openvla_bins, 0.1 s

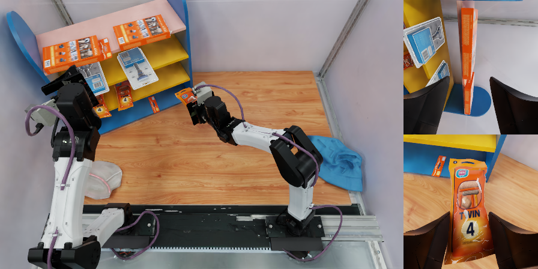R -17 -106 992, -49 -52 70, 84 -50 22, 65. L -357 -157 701, -60 -61 52, -9 -60 -80, 69. Camera 961, -3 -50 -86

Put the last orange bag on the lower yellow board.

127 126 126 129 127 129 67 128 128 128 128 128 128 198
